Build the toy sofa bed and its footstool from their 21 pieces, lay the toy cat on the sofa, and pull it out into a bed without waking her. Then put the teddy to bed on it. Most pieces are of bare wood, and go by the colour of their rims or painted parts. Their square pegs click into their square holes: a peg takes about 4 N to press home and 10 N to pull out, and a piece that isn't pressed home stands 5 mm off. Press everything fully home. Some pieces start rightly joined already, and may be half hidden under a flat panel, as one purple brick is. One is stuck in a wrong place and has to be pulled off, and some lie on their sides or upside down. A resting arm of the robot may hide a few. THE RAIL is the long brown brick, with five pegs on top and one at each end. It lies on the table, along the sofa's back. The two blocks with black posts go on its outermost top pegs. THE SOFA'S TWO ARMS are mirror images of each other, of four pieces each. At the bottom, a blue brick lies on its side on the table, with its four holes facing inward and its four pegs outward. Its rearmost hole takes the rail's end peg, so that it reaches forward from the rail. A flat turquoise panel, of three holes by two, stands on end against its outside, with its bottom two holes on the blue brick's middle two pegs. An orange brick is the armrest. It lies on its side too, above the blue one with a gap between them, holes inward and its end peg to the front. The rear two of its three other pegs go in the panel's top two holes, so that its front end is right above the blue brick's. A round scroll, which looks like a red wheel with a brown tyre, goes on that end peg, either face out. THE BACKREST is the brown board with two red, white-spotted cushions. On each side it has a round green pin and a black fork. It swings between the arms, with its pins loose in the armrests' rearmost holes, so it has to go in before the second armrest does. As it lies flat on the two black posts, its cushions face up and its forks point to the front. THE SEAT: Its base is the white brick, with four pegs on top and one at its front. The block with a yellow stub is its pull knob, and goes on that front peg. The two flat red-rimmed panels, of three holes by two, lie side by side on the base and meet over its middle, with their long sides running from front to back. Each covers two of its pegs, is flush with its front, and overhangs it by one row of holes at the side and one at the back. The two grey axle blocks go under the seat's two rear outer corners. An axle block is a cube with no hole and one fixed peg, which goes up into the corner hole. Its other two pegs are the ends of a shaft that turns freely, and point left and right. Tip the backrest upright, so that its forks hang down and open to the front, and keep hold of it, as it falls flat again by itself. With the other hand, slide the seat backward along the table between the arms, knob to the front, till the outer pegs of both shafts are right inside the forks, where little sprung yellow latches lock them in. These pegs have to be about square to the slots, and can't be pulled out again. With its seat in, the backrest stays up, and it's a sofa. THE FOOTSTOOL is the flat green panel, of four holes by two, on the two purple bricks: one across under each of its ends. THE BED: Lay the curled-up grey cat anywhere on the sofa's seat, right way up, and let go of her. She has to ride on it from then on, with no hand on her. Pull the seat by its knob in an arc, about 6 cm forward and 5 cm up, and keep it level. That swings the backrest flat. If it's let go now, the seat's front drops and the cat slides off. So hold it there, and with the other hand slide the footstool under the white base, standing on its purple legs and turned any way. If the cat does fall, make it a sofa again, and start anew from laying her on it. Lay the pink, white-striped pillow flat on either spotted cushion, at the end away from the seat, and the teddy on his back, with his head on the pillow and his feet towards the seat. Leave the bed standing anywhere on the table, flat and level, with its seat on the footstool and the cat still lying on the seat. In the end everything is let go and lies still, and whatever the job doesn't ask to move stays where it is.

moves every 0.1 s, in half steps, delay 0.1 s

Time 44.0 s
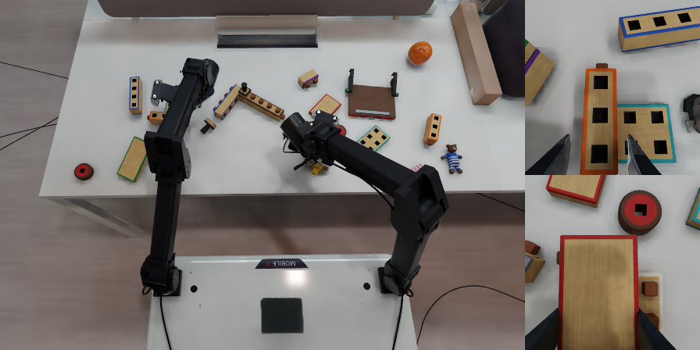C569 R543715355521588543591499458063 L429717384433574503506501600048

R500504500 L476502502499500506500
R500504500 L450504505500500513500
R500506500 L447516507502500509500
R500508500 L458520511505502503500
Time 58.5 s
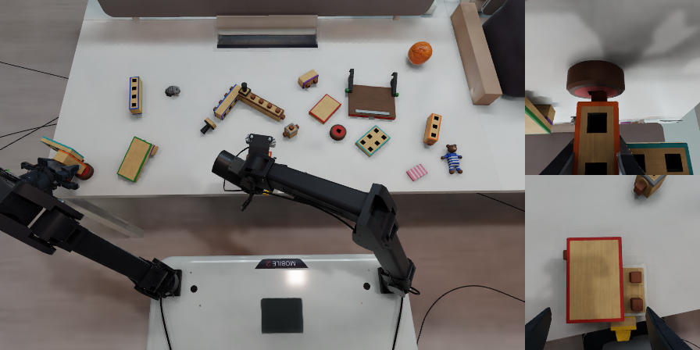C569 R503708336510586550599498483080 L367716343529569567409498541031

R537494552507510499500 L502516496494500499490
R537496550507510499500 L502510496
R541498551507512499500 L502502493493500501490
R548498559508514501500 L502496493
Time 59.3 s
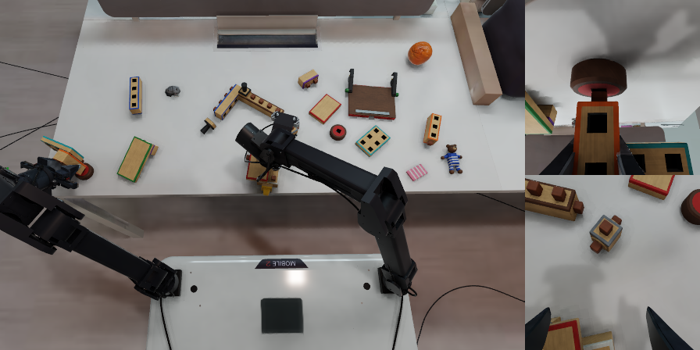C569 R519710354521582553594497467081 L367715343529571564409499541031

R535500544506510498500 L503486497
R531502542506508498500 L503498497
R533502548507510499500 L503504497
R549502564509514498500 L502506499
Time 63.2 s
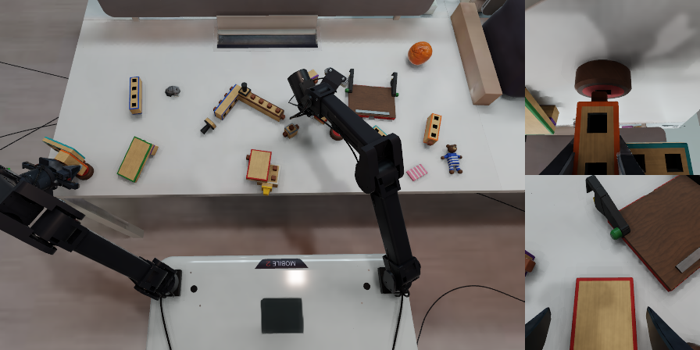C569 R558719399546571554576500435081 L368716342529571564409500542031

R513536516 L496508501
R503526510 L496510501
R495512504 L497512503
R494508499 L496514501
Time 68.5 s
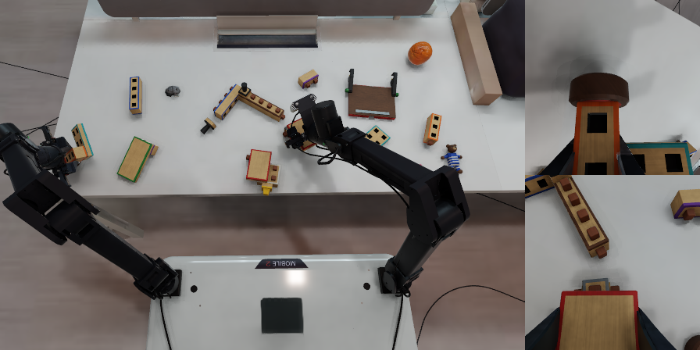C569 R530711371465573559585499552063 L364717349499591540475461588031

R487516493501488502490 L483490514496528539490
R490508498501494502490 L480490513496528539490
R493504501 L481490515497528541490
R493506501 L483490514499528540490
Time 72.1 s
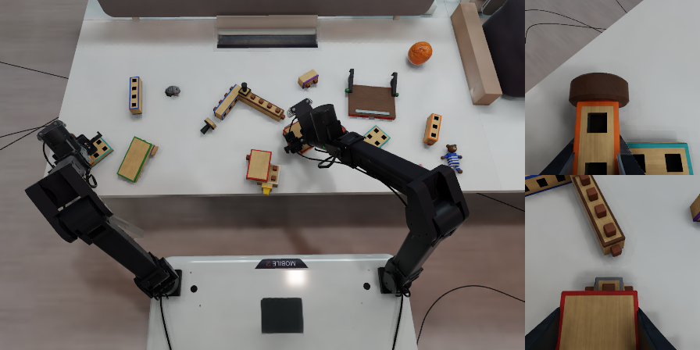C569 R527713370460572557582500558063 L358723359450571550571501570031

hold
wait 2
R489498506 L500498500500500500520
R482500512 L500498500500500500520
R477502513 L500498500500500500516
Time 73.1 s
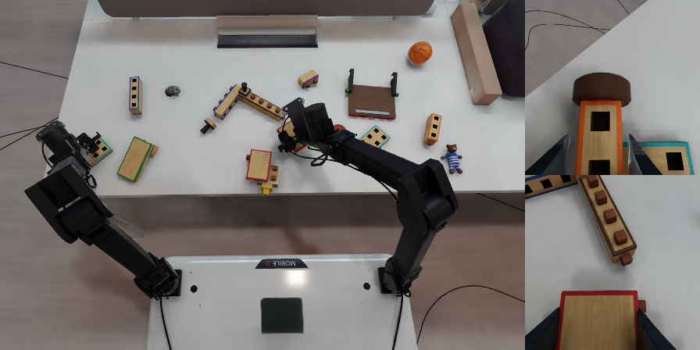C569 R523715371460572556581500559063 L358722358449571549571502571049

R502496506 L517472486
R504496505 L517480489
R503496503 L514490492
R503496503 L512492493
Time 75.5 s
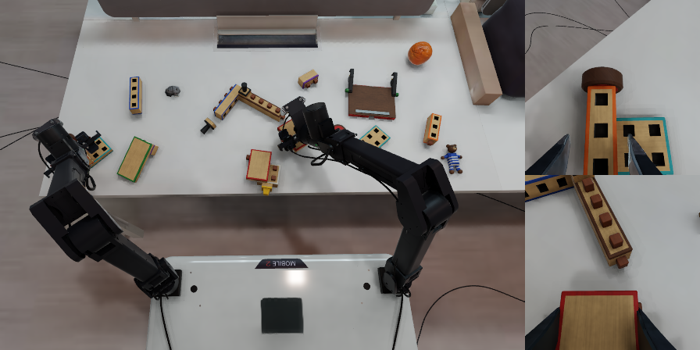C569 R523714373460571558582499558063 L363713354449571549571502570049

R500518497
R500520497
R499518498
R500520497
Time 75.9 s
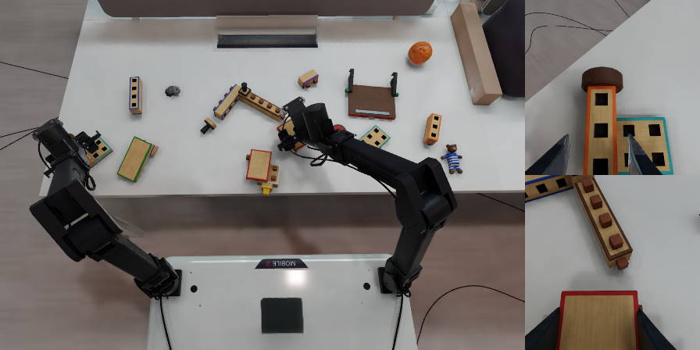C569 R523715373460571558582499558063 L363713354449571549571502570049

R506536485491500495490
R513552474482500491490
R514550473482500491490
R516560466478500489490
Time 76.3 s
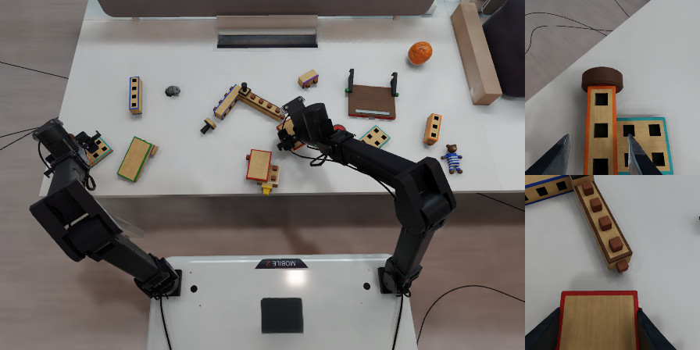C569 R522715374459570559582499557063 L363713354449571549571502570049

R520570461476500486490
R523576456473500486490
R523576456473500486490
R525582454472500484490
R527586450469500484490
R529590446468500482490
R530594445467500481490
R532598441464500480490
R532600441464500480490
R532600441464500480490
R532598441464500480490
R532598441464498480490
R532600441464500480490
R531600439464498480490
R532598441464498480490
R532598441464500480490
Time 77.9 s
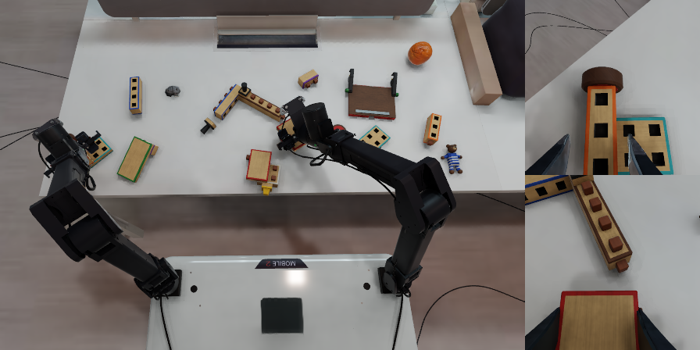C569 R522715374459570559582500557063 L363713354449571549571502570049

R531598439465498482490
R531600439465498482490
R531598439464498480490
R531598439464498480490
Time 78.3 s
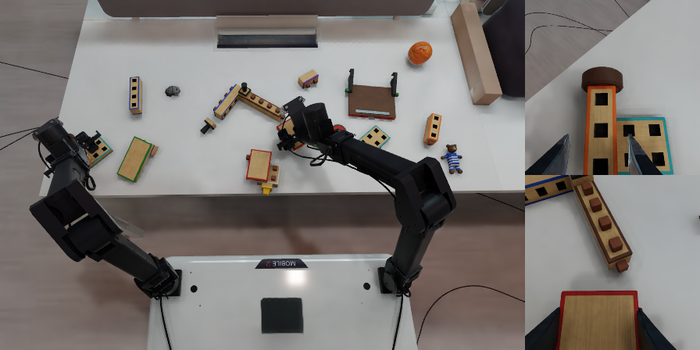C569 R522715374459570559582500557063 L363713354449571549571502570049

R531600439464498480490
R520574455473498486490 L514494504503506500500
R513548472484498490490 L525486508504514499500
R513548472485498491490 L522486511504512499500
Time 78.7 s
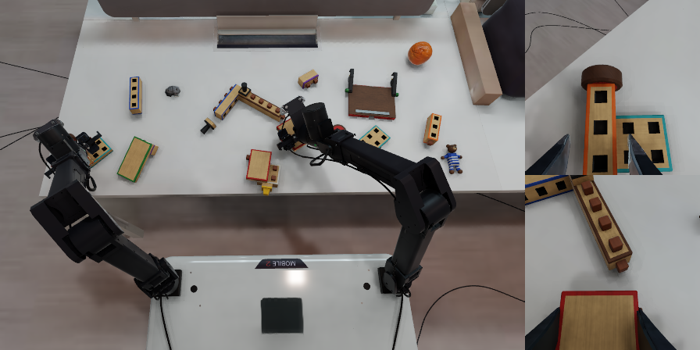C569 R522715374459570559582500557063 L364712354450571550572501569049

R506534482491498495490 L538480516507520499500
R501516494496498498490 L556474519508528501500
R501508492495498497490 L568466524513536500500
R502500490495498497490 L573466526513538500500
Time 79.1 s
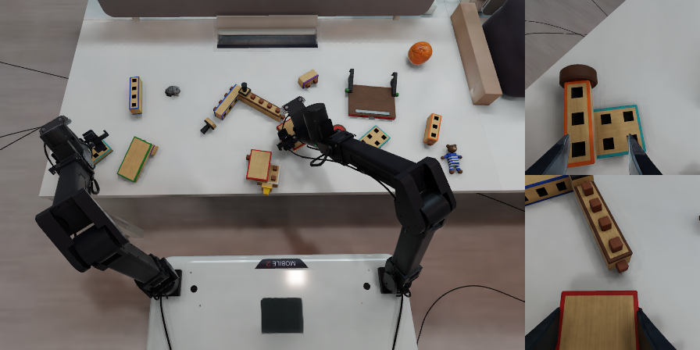C569 R522715374459570559582500557063 L372708356457568559580498560049

R502500490495498497490 L553476519510530500500
R501490492 L555476517511530501500
R501480494 L565476520511534501500
R499480496 L555478520511528501500
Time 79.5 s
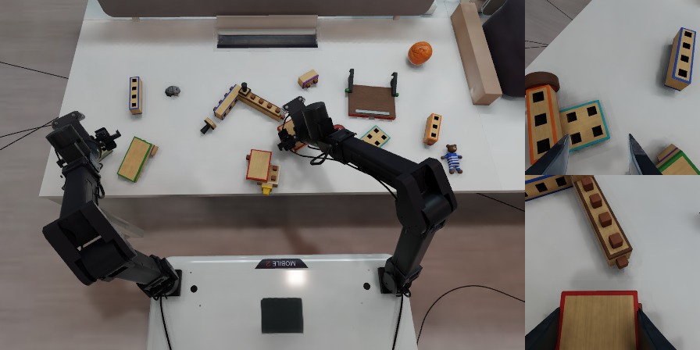C569 R523714373460572557582500557063 L383703359470564570590495543049

R499494496 L558480520511530501500
R501508494 L565480520511534501500
R499508496 L553482519511530501500
R499510496 L556488519513530500500
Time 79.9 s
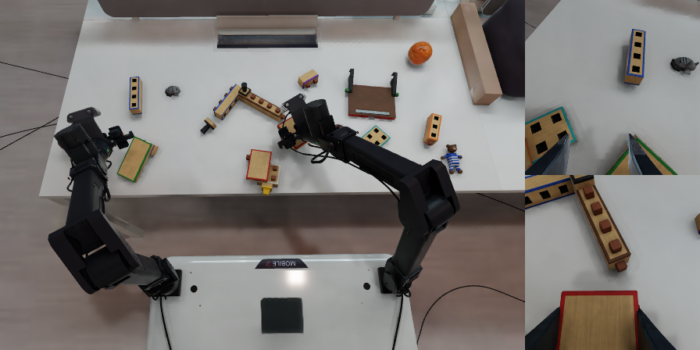C569 R523712373460571558582500557063 L395700362484560578596493525049

R499514496 L568490520513534500500
R499514496 L556490519511528501500
R499516496 L556492519513530503500
R499518496 L566498519514534502500
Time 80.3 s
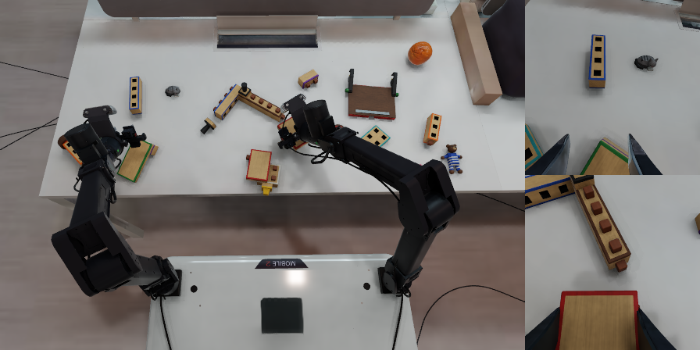C569 R523712373460571558582500557063 L406699365498555583599492508049

R499516496 L555498515513530500500
R499514496 L555502517513530500500
R499512496 L563510521513534500500
R499512496 L557508516510530500500
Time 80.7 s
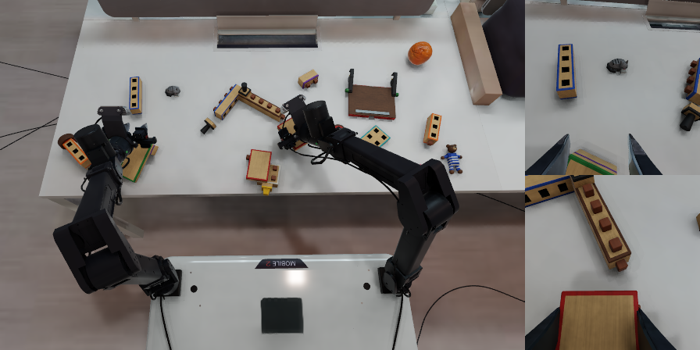C569 R523713373460571558582500557063 L416699368513549586599492490049

R499512496 L557510516511530501500
R499508496 L563516518514532502500
R499504496 L557516513510530500500
L557516513513530500500
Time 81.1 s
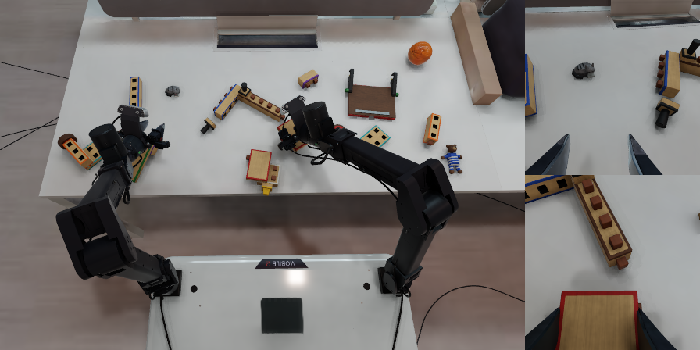C569 R523714373460572557582500557063 L428703371528545585596493472049

L563520518516534500500
L558518512513530500500
L557520510513530500500
L561524515514532502500
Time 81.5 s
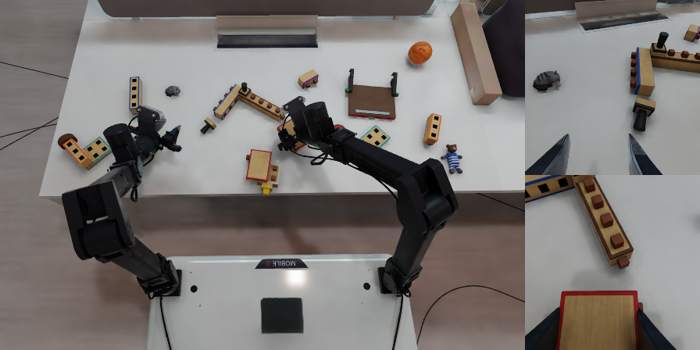C569 R523714372460572557582500558063 L438707373543540581589495455049

L558524512511530501500
L550516511513526500500
L543514509513522500500
L539516507510520500500
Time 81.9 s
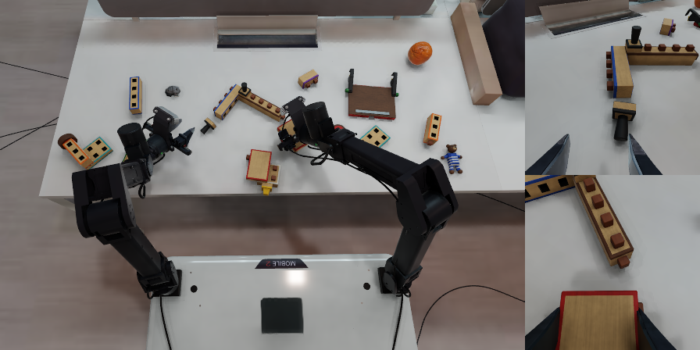C569 R523714372460572557582500558063 L448713375555536575581498442049

L533512506510518500500
L521504504507514499500
L517504502506510498500
L515506503504508499500
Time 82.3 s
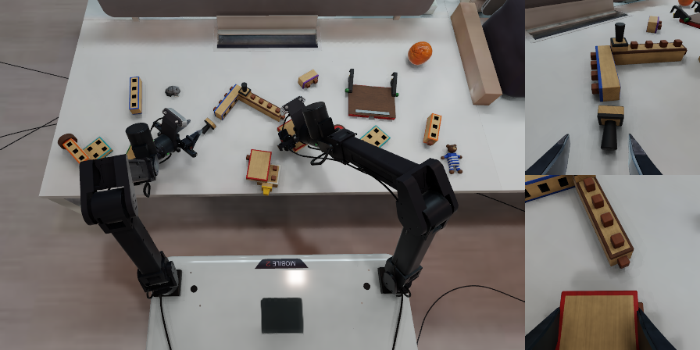C569 R523714372460572557582500558063 L453715376561534572576500435049

L515510503504508499500
L517508505504508499500
L515508503504508499500
L515508503504508499500
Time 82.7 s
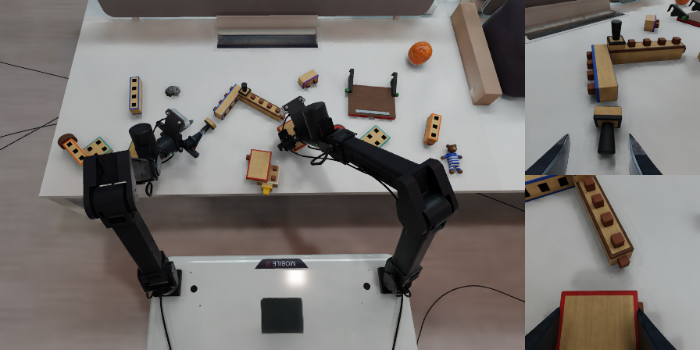C569 R523714372460572557582500558063 L455717376562533571575500434049

L513506503504508499500
L508500501504506499500
L507498499
L506498498
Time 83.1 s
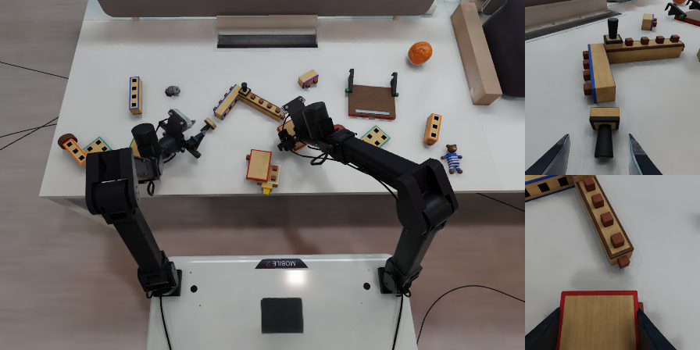C569 R523714372460572557582500558063 L456719377563532570574501433049

L506498498
L506500498
L504500499
hold
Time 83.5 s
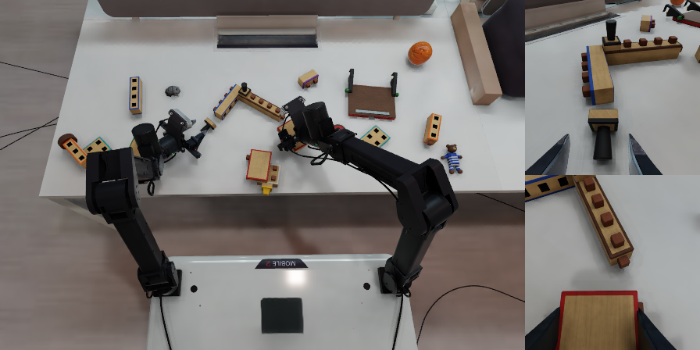C569 R523714372460572557582500558063 L457718377564532570573501432049

hold
hold
hold
R498504501 L509508508
R497506500 L519516518
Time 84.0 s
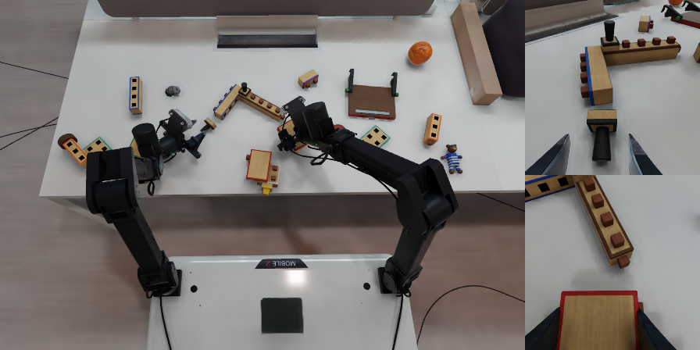C569 R523714372460572557582500558063 L457718377565531569573502431049

R497508500 L524524524
R498508501 L522526531
R500508503 L514520524
R501510502 L508512517
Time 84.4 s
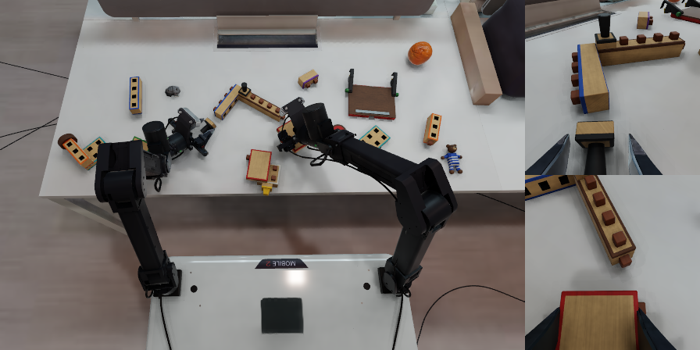C569 R522715372460572557581500558063 L463723381566531568571502430049

R501514502 L500504510
R503516500 L497502505
R502518499 L495500504
R503522497 L495500504
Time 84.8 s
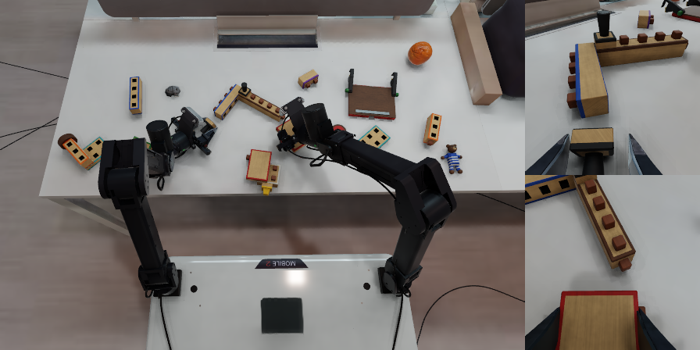C569 R522715373459570558581500558063 L464724382566531568571502430049

R512536486488502494490 L497502503
R518552475482502491490 L497502503
R517550473481502489490
R521560468477502488490 L498500501500498500460
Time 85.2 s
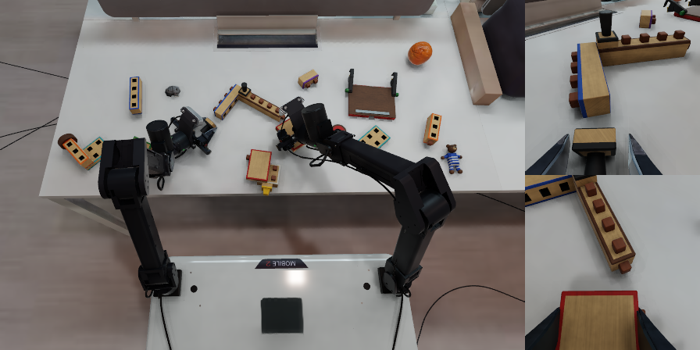C569 R522715373459570559581500558063 L464724383565531569572502431049

R525570462474502487490 L498500501500500500460
R527576457473502486490 L500500500500500500465
R527576457472502484490 L500500500500500500470
R529580453469502484490 L500500500500500500470
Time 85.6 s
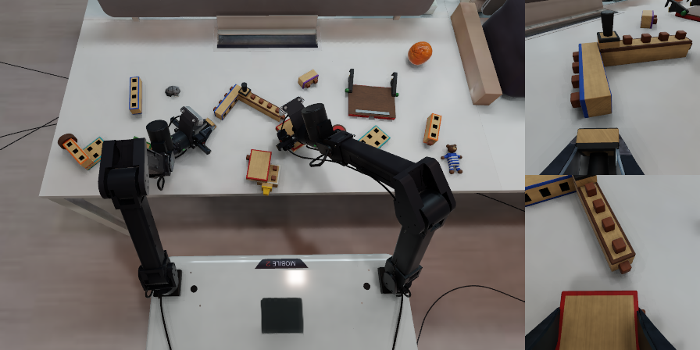C569 R522715373459570559581500558063 L463724383565531569572502431030

R532586451468502482490 L500500500500500500470
R533590448468502482490
R534594444465502482490
R536598443464502480490
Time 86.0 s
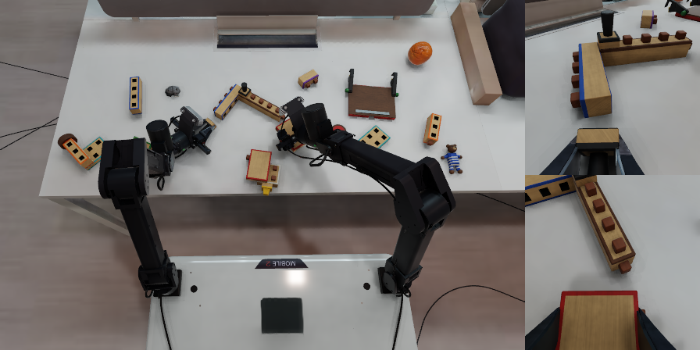C569 R522715373459570559581500558063 L463724383565531569572502431030

R538600441462502479490
R538598441462502479490
R536598443464502480490
R536596443464502480490
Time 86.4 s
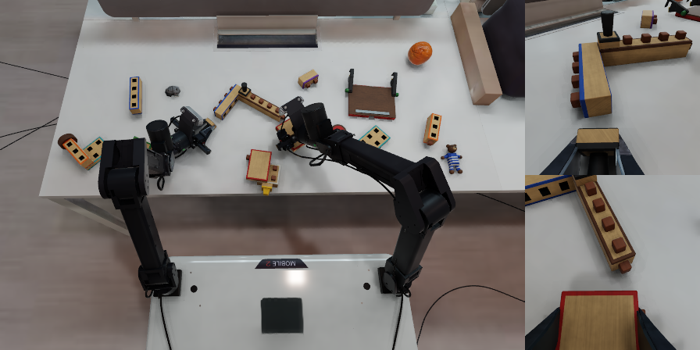C569 R522715373459570558581500558063 L463724383565531569572502431030

R536596443465502482490
R536596443464502480490
R536596443464502480490
R536596443464502480490
